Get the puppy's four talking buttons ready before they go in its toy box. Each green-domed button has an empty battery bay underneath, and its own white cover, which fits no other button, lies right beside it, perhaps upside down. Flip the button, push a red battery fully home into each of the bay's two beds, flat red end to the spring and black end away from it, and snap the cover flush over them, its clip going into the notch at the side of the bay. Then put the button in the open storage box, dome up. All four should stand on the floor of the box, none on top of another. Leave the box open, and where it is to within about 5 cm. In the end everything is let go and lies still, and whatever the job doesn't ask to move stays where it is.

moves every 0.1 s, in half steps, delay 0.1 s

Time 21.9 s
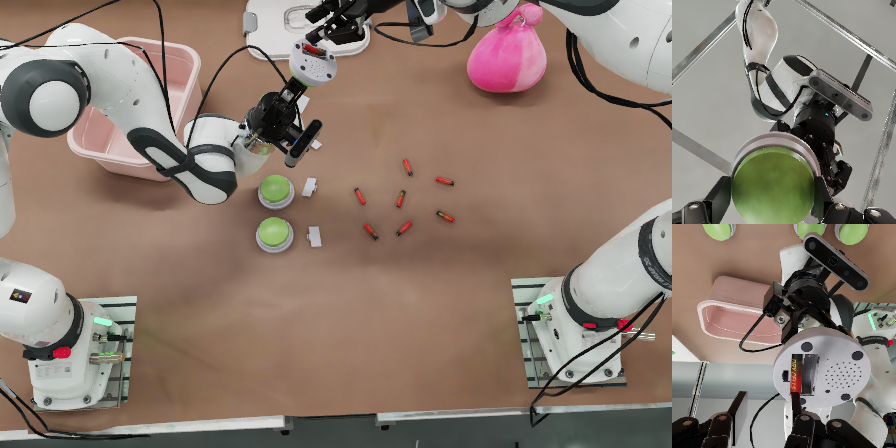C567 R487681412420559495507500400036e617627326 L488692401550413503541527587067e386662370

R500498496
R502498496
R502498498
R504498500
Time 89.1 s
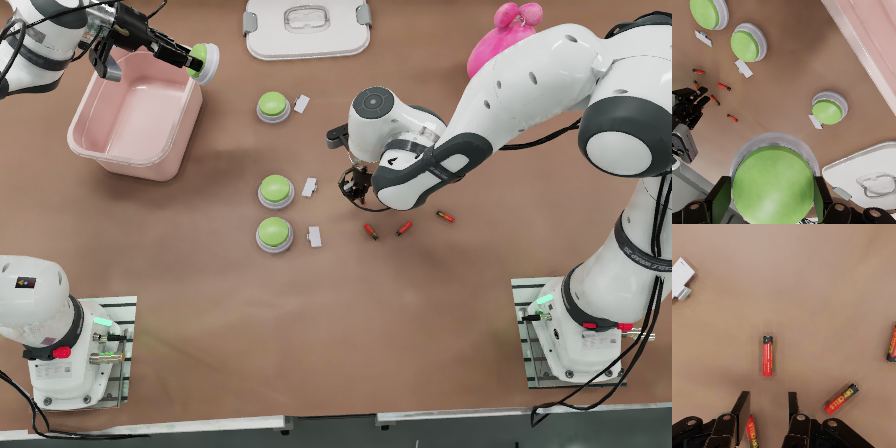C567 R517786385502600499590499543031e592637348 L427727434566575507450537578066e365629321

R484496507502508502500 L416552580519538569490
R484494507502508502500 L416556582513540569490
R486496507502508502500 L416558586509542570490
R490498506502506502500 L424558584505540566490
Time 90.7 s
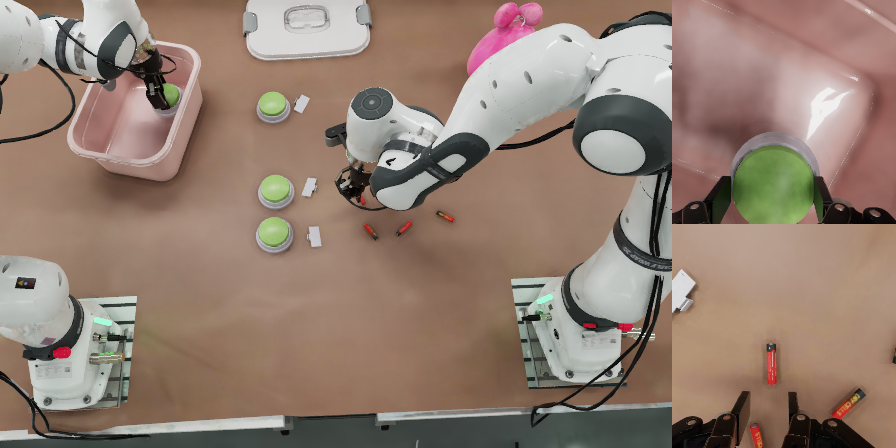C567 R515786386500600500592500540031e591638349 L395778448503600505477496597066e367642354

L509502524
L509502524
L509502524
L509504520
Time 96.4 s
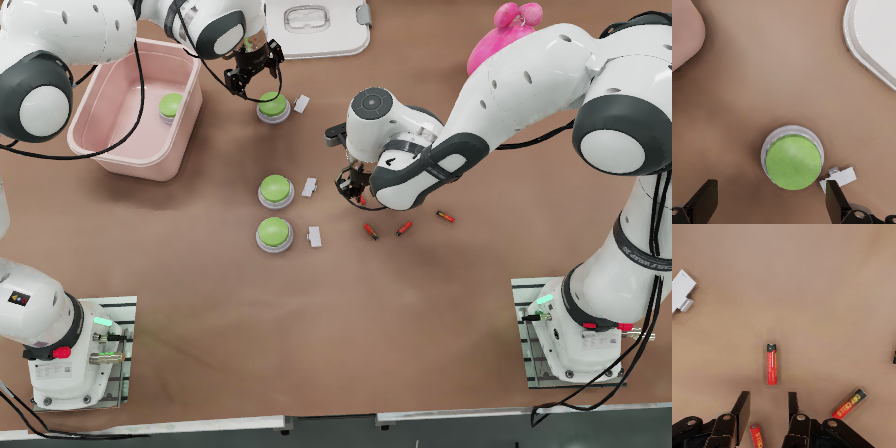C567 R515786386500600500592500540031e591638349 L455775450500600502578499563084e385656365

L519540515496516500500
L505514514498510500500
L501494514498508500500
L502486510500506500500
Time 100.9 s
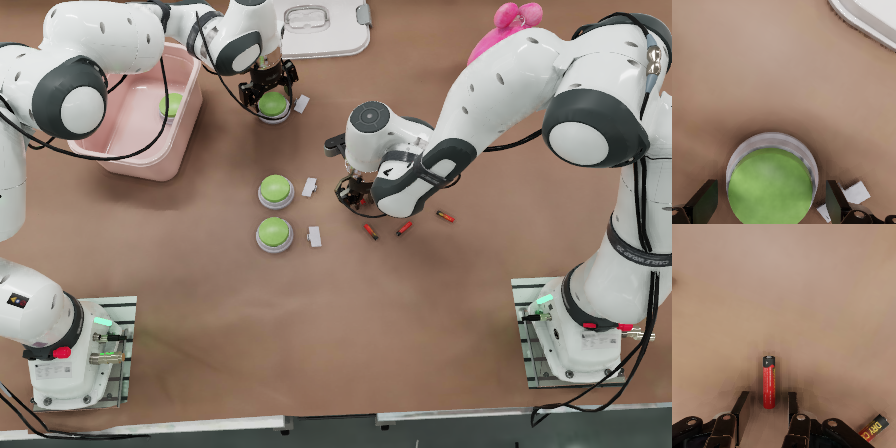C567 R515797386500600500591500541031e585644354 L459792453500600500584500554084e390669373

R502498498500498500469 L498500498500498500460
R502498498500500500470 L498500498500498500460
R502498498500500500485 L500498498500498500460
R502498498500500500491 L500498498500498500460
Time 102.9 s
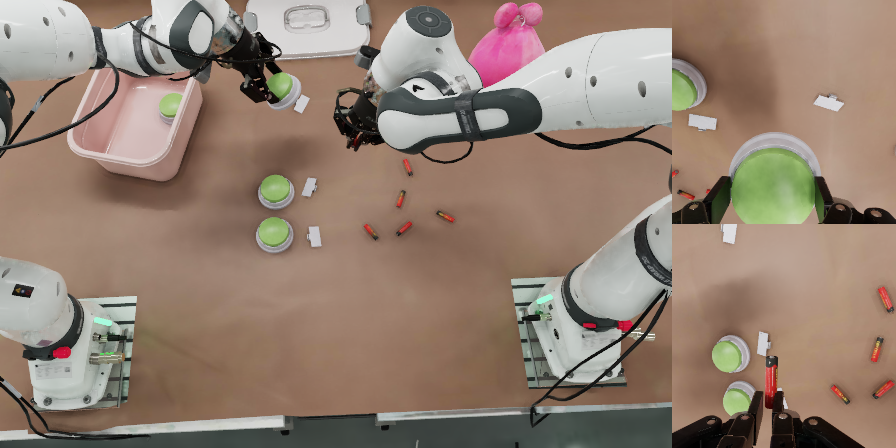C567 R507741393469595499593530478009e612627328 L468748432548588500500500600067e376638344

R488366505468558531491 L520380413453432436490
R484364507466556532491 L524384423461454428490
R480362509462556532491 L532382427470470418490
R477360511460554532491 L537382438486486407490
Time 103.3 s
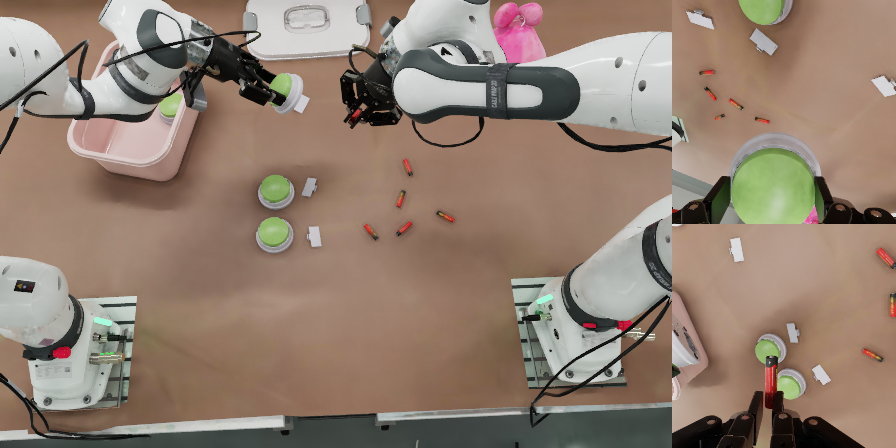C567 R505723396455589499576538447009e619627321 L472733419574567502470530590067e373631329

R475360511458552532491 L539382448501496400490
R473358511456550534491 L540382460521500391490
R473358511454550534491 L540382470534500385490
R473358511452548534491 L539384482546496380490
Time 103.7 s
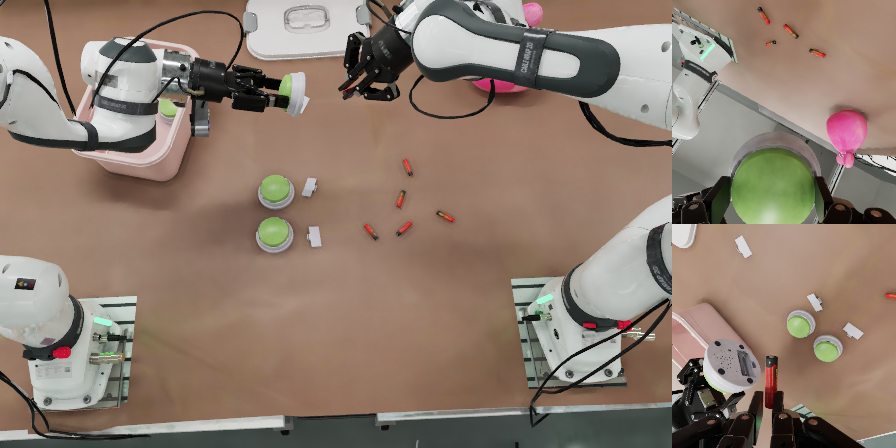C567 R502704398441581498551536422009e623627317 L477720409597524503486545588067e371630325

R473358511452546534491 L540392492552490376490
R473356511450542534491 L542400506552480372490
R473356511448540534491 L539408516548472370490
R466378508450534532491 L539416524538466374490
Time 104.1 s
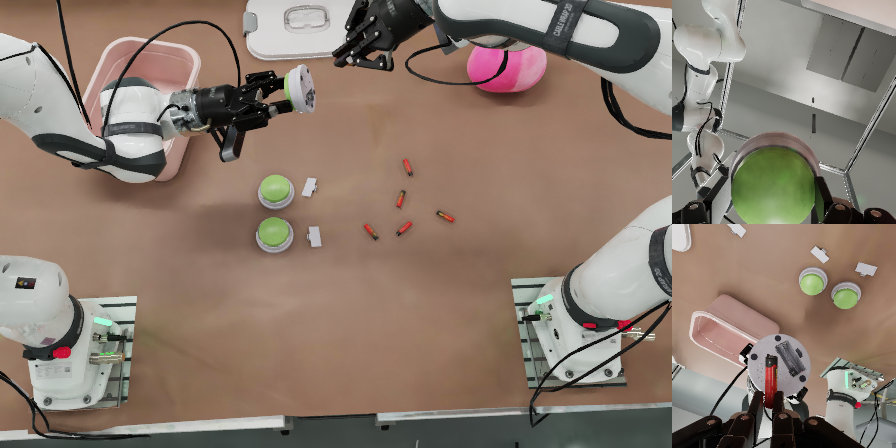C567 R499684401429571498525522406009e626627315 L482705399594465501509524597067e372636340

R456398508455530528491e486500505 L543420528530464379490
R446448503467518520491e475498515 L538438538521466405490
R436490499479510513491 L528454541515470429490
R442508499488504509491 L516466545510474454490
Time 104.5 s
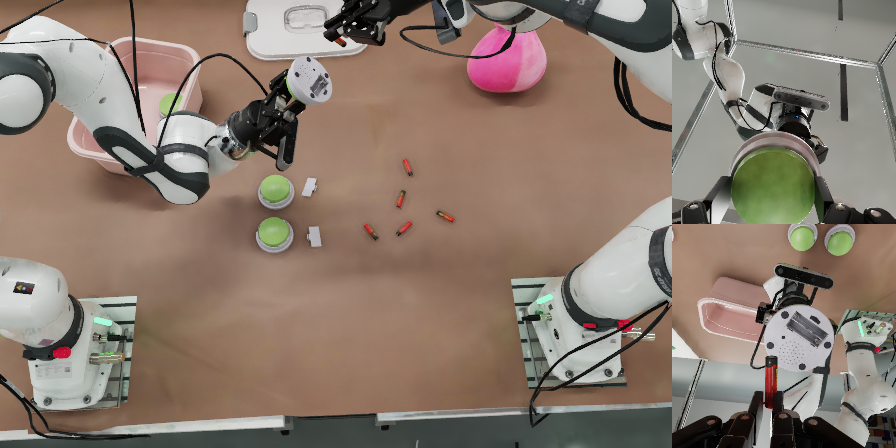C567 R495672402422562497508506401009e626627314 L487696396563423501507507600067e379654366

R452510506492502508491 L502468542509480472490
R463500510494502508491 L496468536507484482490
R473488513496502508491 L493468530507486486490
R477482511496502508491 L493470526505486488490
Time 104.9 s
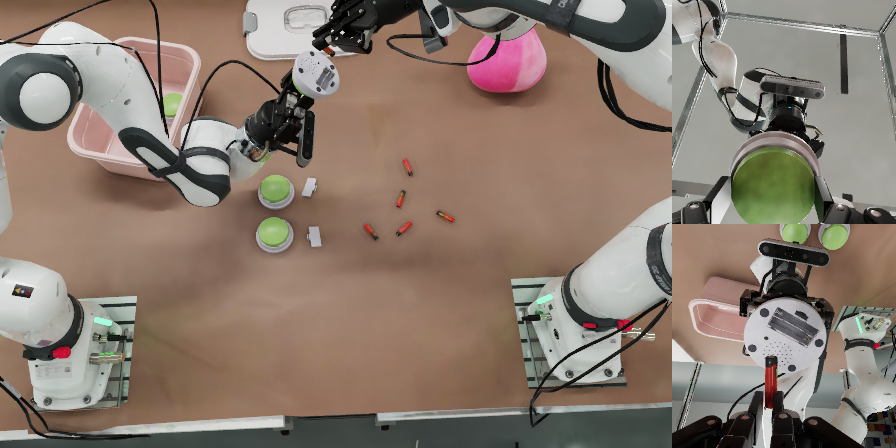C567 R491675401422562496508503400009e624627316 L489696398555416502504505600067e383662372

R480480509496502508491 L493474524505486488490
R480482509496502508491 L495480522502488490490
R482488507498500506491 L499488516502492494490
R486494507 L500496510
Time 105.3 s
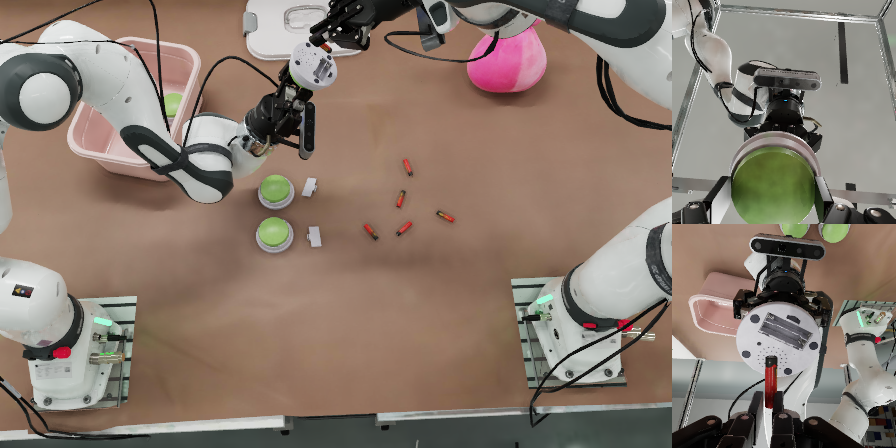C567 R490674401420560495507501400009e623627317 L488692401551414502499502600067e383663372

R492500506 L500502506
R496500502 L500504502
L500504500
hold
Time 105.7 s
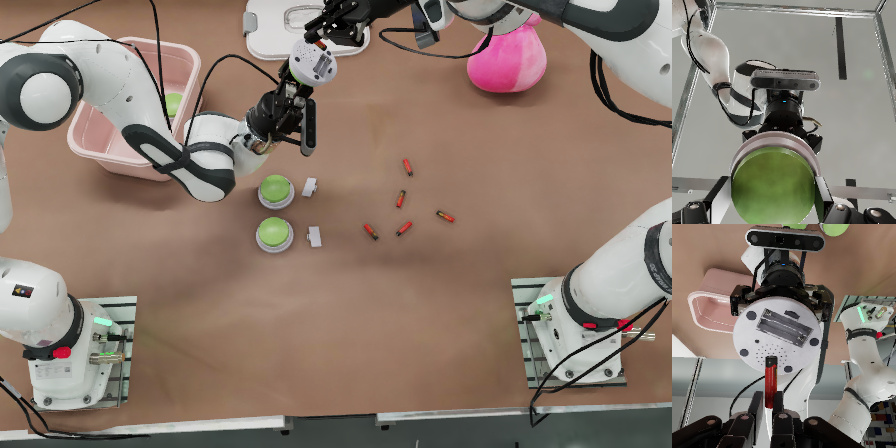C567 R488673402420559495507500400009e622626318 L488692402550414503498502600067e383663372

R504500498
R504500498
R504500498
R504500498
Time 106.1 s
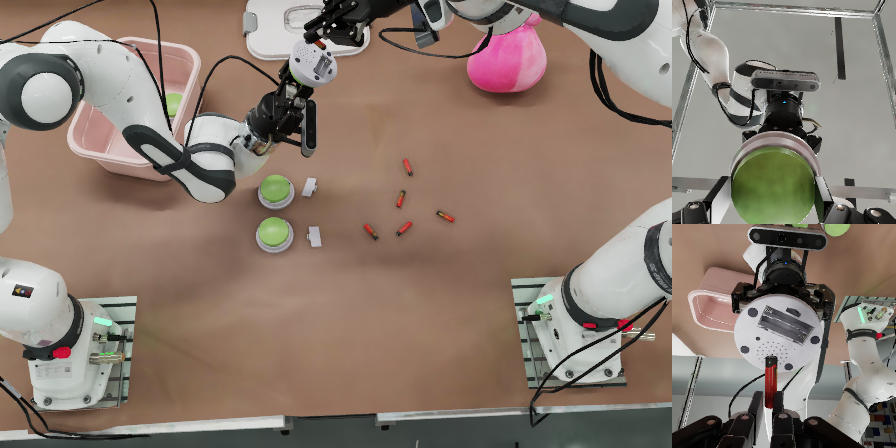C567 R488673402419559495507501400009e622626318 L488692402550413503498502600067e383663372

R504500496
R504500496
R504500496
R504502496 L500500498498504500490
R504504494 L500500498496508500490
R502508492 L500500498484528499490
R502512490 L500500500472548499490
R501516486 L498502502456576498490
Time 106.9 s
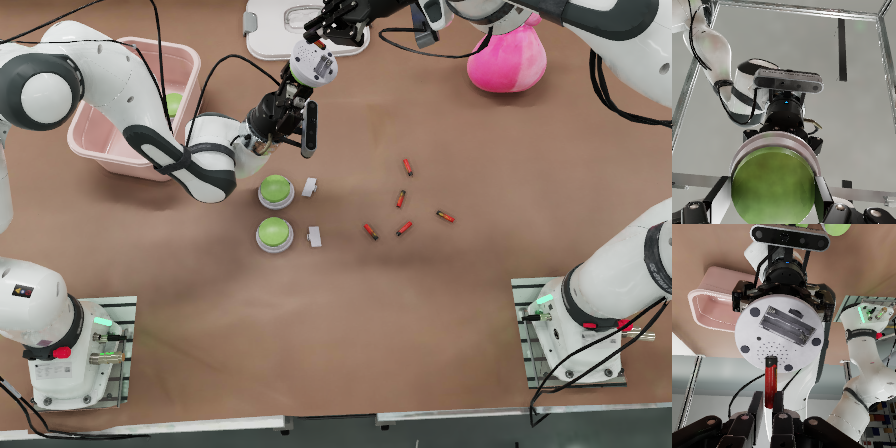C567 R488673402419559495508501400009e622626318 L488692401550413503504506600067e383663372

R501518486 L498504502446594499490
R501520486 L500508502440606499490
R501520486500502500491 L498510498438612499490
R503518486 L498512494446600499490e459518524
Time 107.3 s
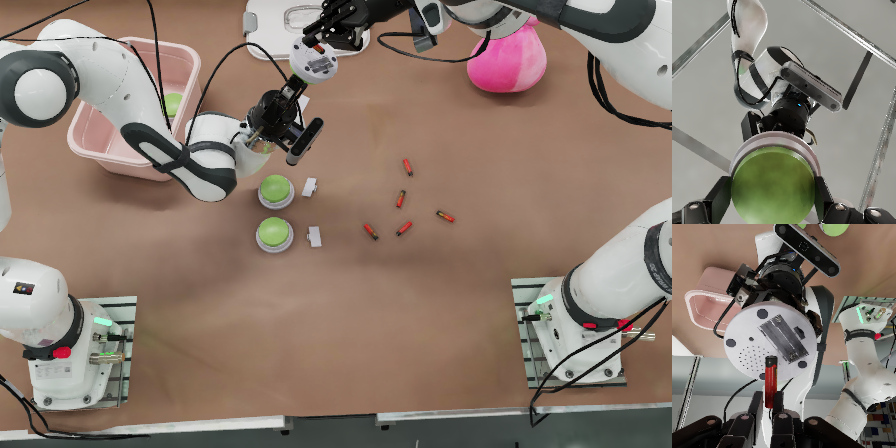C567 R487675401419559494508501400009e622626318 L488691402549413504547530583067e381664373

R503518484 L498512494454586500490e463518522
R503516484 L500512494468560500490
R503514486 L500512494480540501490
R505510486 L502512490490522504490
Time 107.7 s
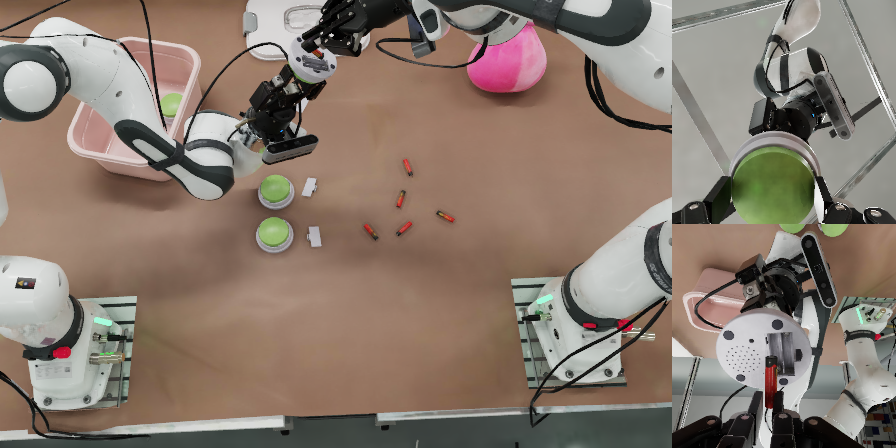C567 R487677400419559494507501400009e621626318 L488691403548413505575544549067e377665376

R505506488 L504510490496514504490
R505504488 L504510490500510504490
R504504490 L502510492500508504490
R504504490 L502510492500508504490
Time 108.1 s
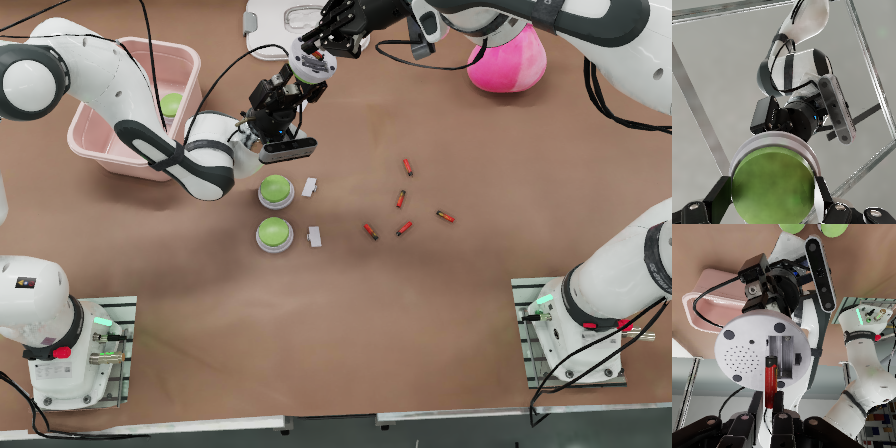C567 R487677400419559494507501400009e622627318 L488691402548413505577545544067e376666376

R504504490 L500508496500506504490
R504502492 L498506498
R504500496
hold
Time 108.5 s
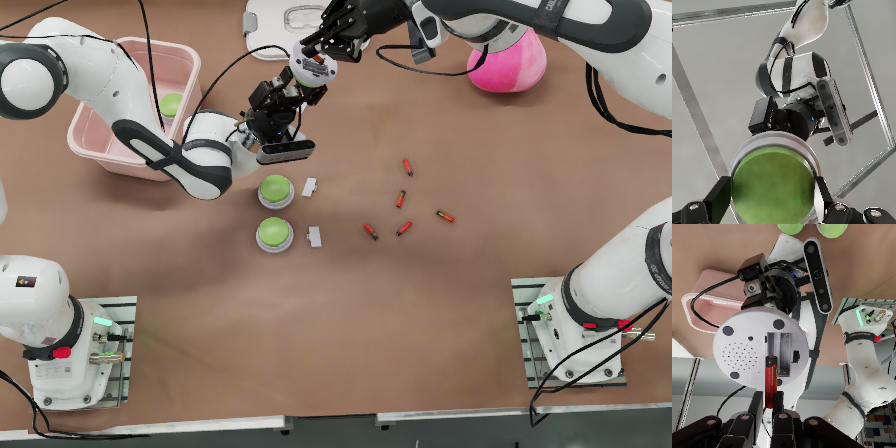C567 R487678399419559495507501400009e622627317 L488692402550414503578547542067e376666376

hold
hold
hold
hold
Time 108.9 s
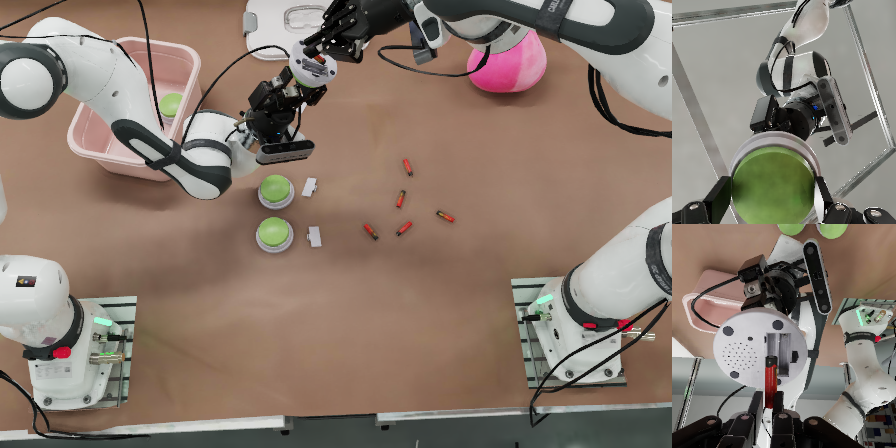C567 R487678399419559495507502400009e623627316 L488692402550414503578547542067e375666376

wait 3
R496504502
R496508502
R496512502498502500491
R496516504
R494518504
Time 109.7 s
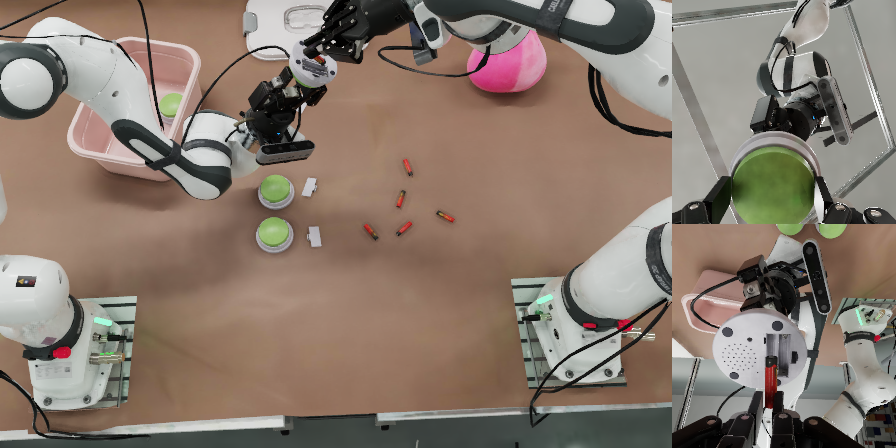C567 R487678398419559495507501400009e623627316 L488692402550414503578547542067e375666376

R492520506
R492518506
R490518506
R492516508
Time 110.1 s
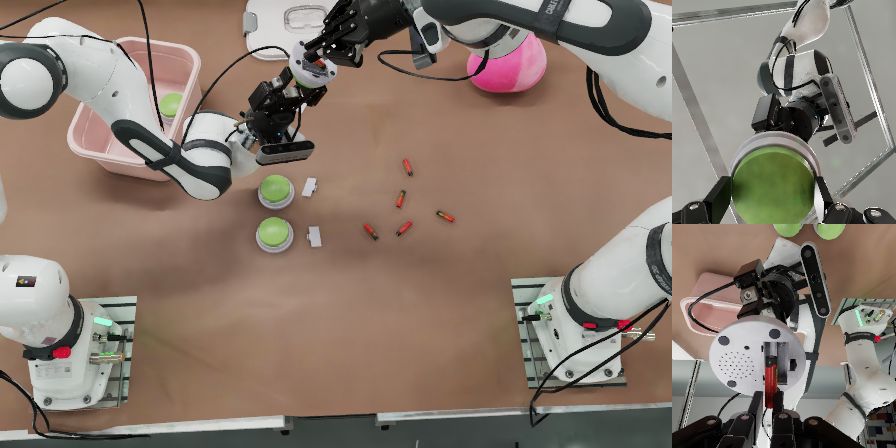C567 R487680398419559495506500400009e623627316 L488692401550414503578547542067e375666376

R492512508
R492508508
R492506508
R492506506
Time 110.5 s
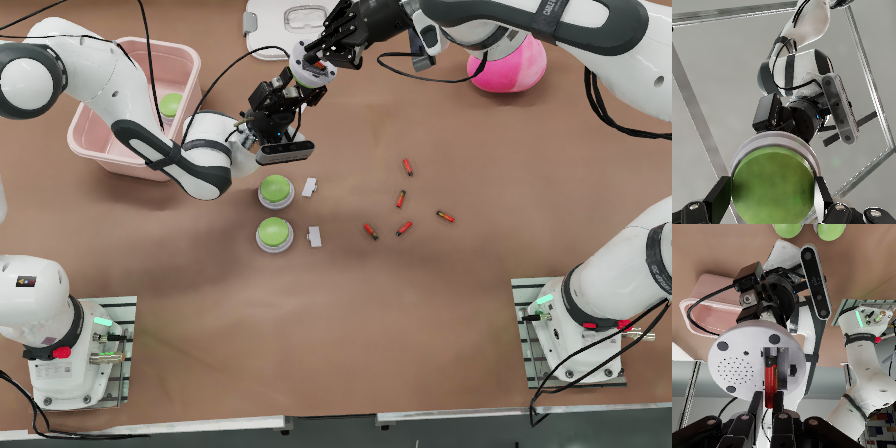C567 R487681398419559495506500400009e623627317 L488692401550414503578547542067e375666376

R492504506
R494504504
R494500504
R494496502
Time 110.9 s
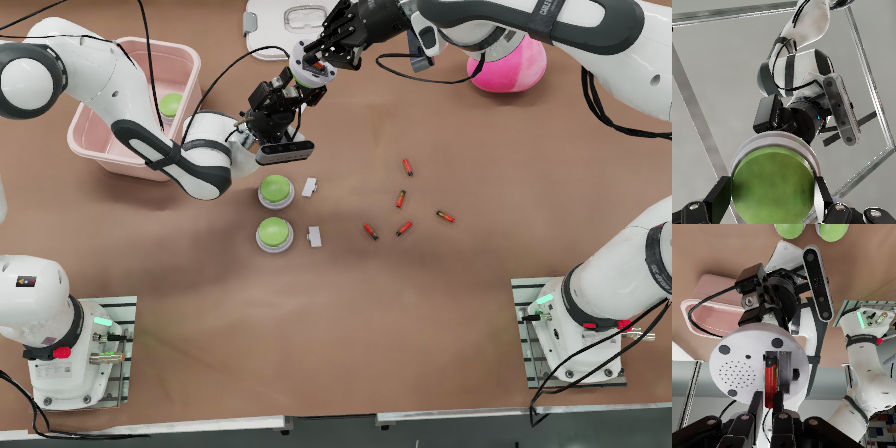C567 R487682399419559496506500400009e622627317 L488692402550414503578547542067e375666376

R496494502
R496494500
R496494502
R496496502
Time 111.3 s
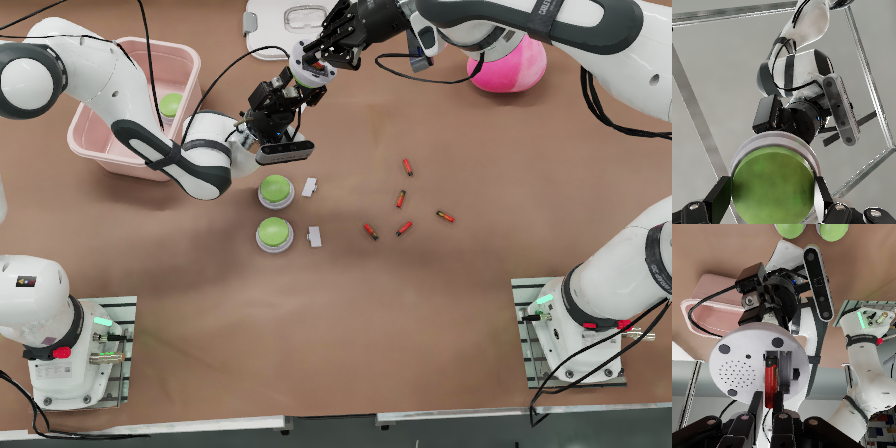C567 R487682399419559496506501400009e622626317 L488692402550414503578547542067e375666376

hold
hold
hold
hold
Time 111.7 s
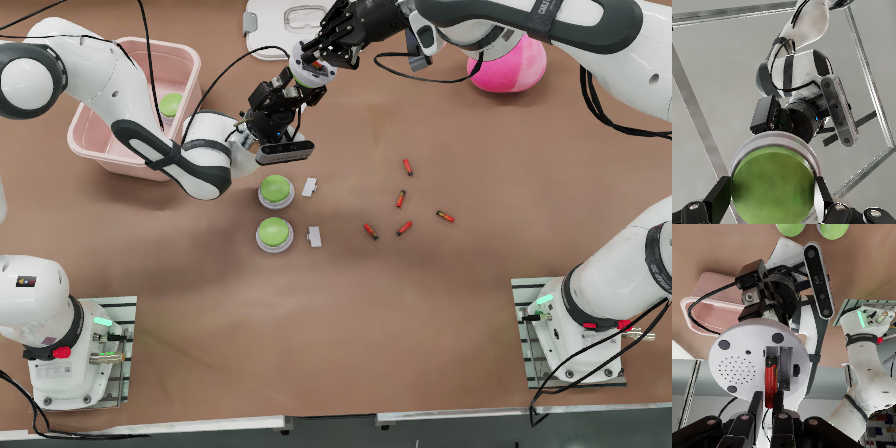C567 R486682399419559495506501400009e622626318 L488692402550414503578547542067e375666376

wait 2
R504502502
R506502502
R510506502
R512508503
R514510503
R514510501
R514510501500500500527
R514510501500500500527
R514510501500500500527
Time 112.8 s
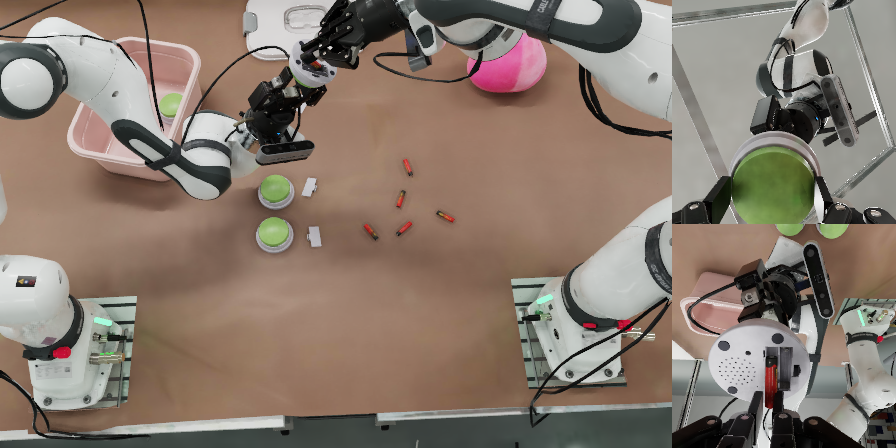C567 R486682399419558495506500400014e622626318 L488692402550414503578547542067e375666376

R514510499502498498516
R512508495502498498505
R508506492 L498498504
R508502492 L498498504
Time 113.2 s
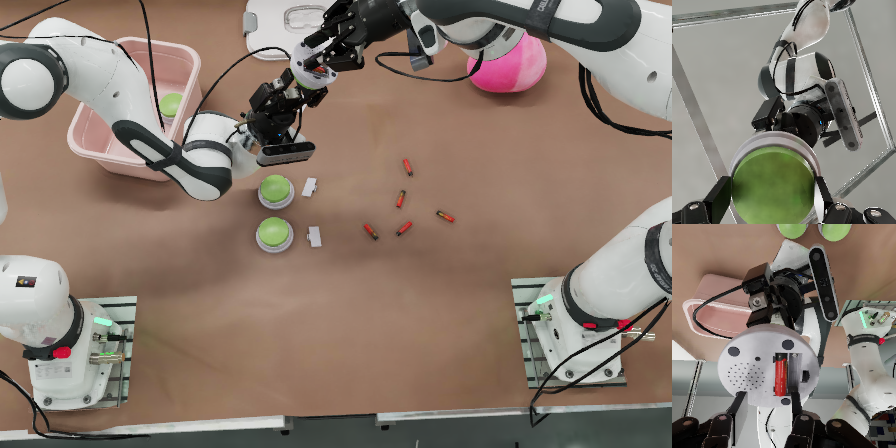C567 R487683400419559496506501400036e621626318 L489692401550414503578547542067e376666376

R506498492 L498498504
R506496492 L498500504
R504496492 L498500506
R504496494 L498500504
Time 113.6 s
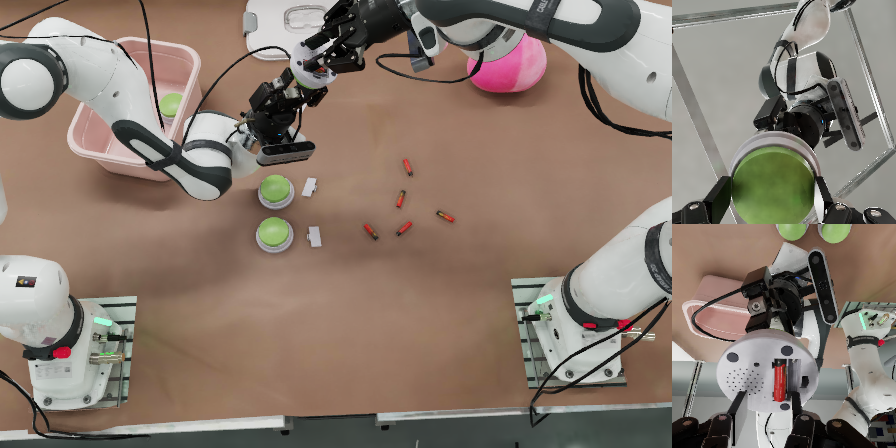C567 R487683400419559496506501400036e622626318 L489692401550414503578547542067e376666376

R504498494 L498500504
R502498496
R502500496
R502500498
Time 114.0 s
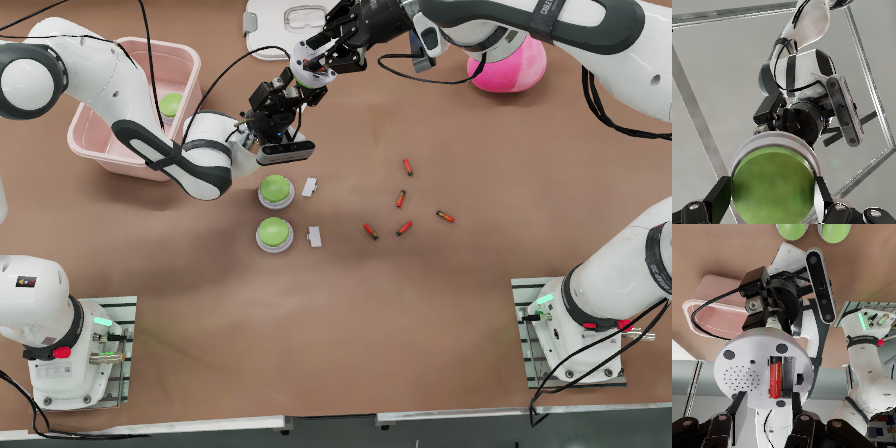C567 R488683399419559496506501400036e622627317 L488692401550414503578547542067e376666376

R502498500
R506492500
R508486500
R506488494
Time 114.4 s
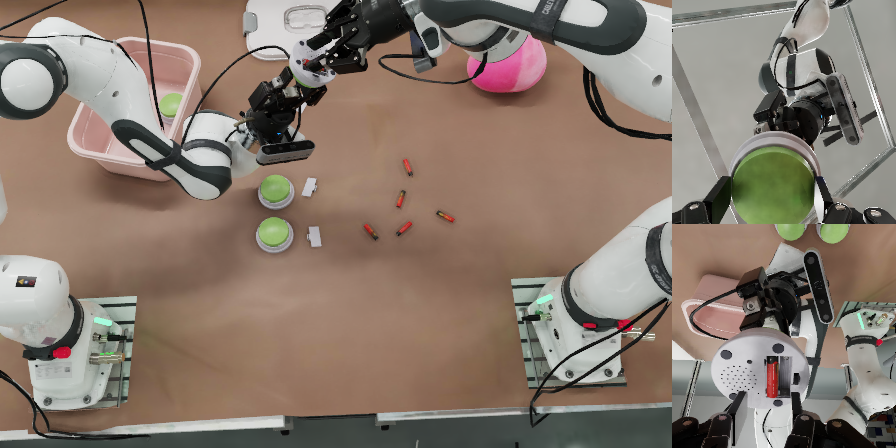C567 R488682399419558496506501400036e623627317 L488692402550414503578547542067e375666376

R503492486
R499498474
R496502464
R496504468
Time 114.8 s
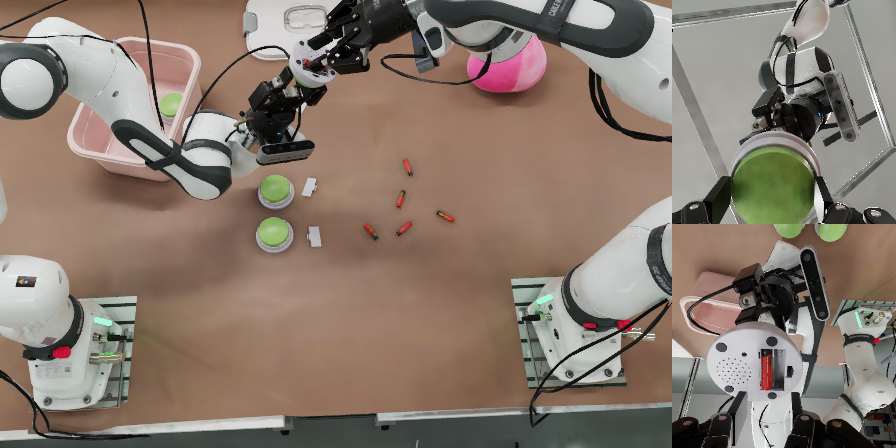C567 R489681397419558495507501400036e624627315 L488692402550414503578547542067e375666376

R495504476
R492508490
R490512498498506500500
R486516503498506500500
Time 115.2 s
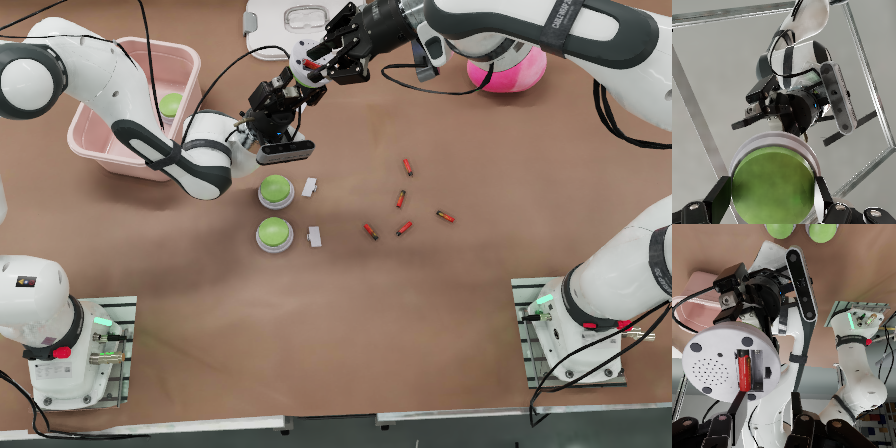C567 R488682392419559493509501400036e625627314 L488692402550414503578547542067e375666376

R484518505498506500500
R480518507498506502500
R476518507500506502500
R474518509500506502500
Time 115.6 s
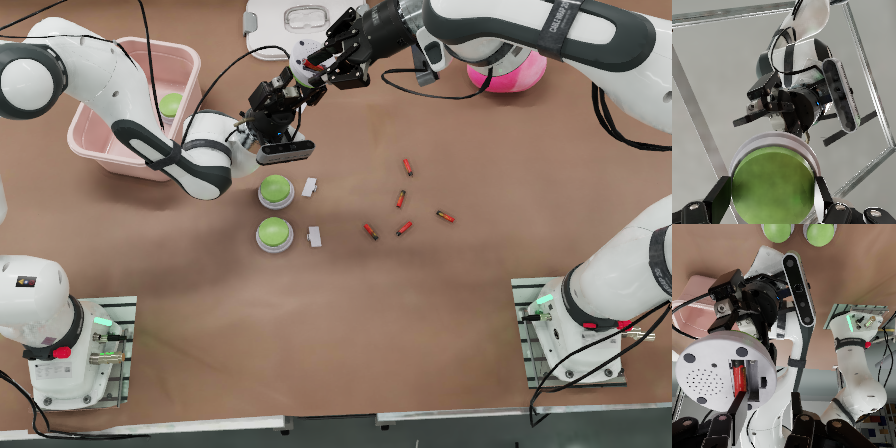C567 R489684392420559493508500400036e625627314 L488692401550414503578547542067e375666376

R471520511500506502500
R471520511
R471520513
R473516515
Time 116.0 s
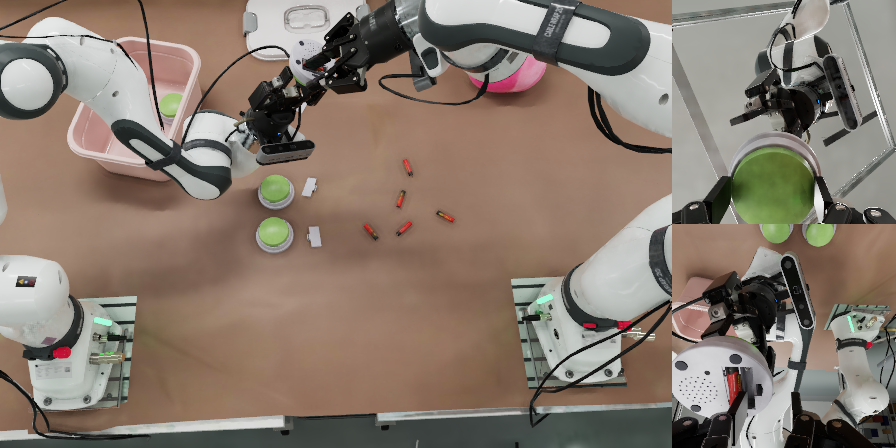C567 R488686391420559494507500400036e625627314 L488692402550414503578547542067e375666376

R475514515
R477510515
R477510515
R479508515
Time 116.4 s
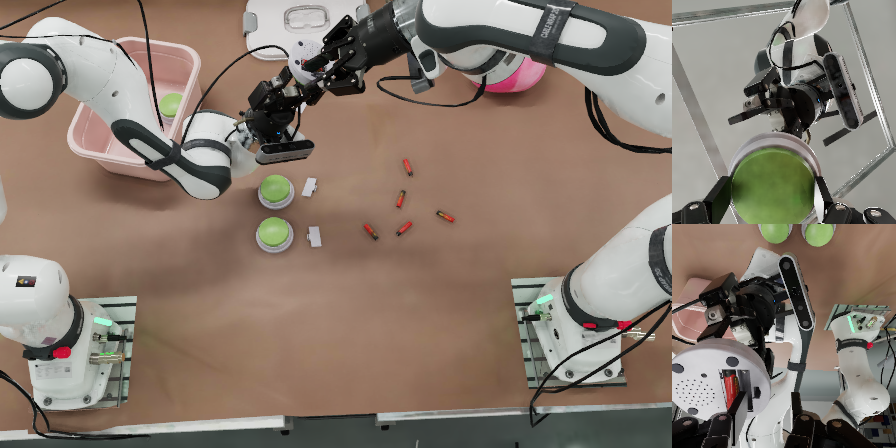C567 R487686391420559494507500400036e624627314 L488692402550414503578547542067e375666376

R479508515
R481508515
R483506513 L504500496
R487504513 L504498494
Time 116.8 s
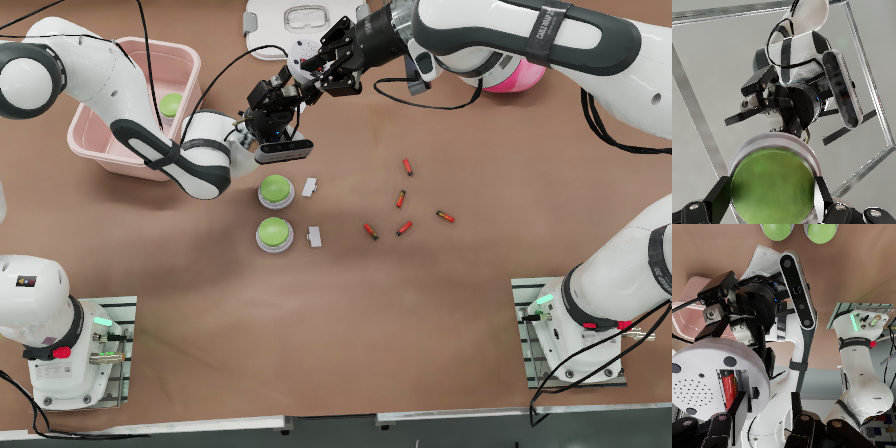C567 R486687391419559495506500400036e624627315 L488692402550414504578547542067e375666376

R491500514 L506498492
R493498512 L508498490
R496498510 L509498488
R496498510 L511498488
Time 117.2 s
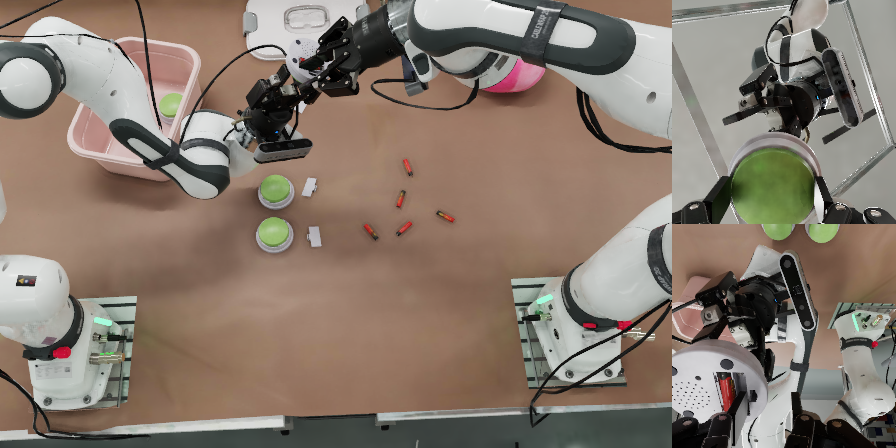C567 R485688392419559495506500400036e623627315 L487692403550414504578547542067e375666376

R496498510 L511498488
R496498510 L511498488
R496498510 L511498488
R496498510 L511498488
R496498510 L511498488
R496498510 L511498488
R496498510 L511498488
R496498510 L511498488
R498496506 L511498488
R500494502 L511498488
R502492498 L511498488
R504490492 L511498488
R508482492 L511498488
R512476493 L511498488
R518466493 L511498488
R524458493 L511500488
R524458497 L511500488
R524460503 L510504490
R521464511 L510506492
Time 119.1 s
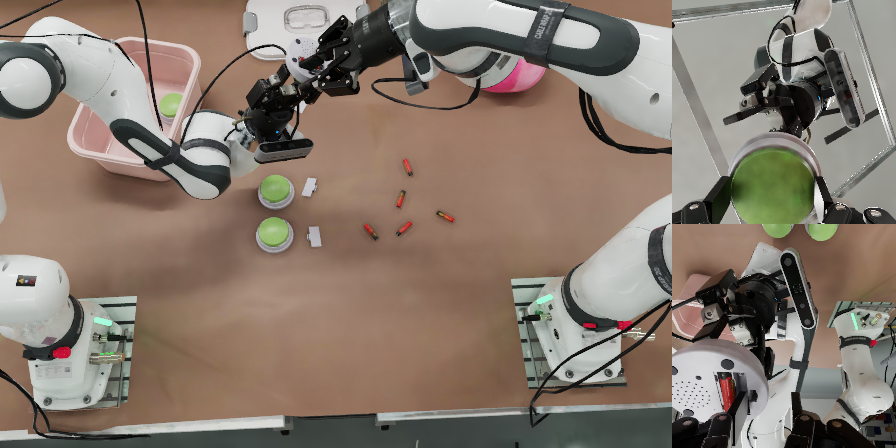C567 R485686391419558495506501400036e623627315 L487691402549413504578546541067e375666376

R519468517 L508508494
R519468519 L508508494
R519470517 L508508494
R519470517 L508508494
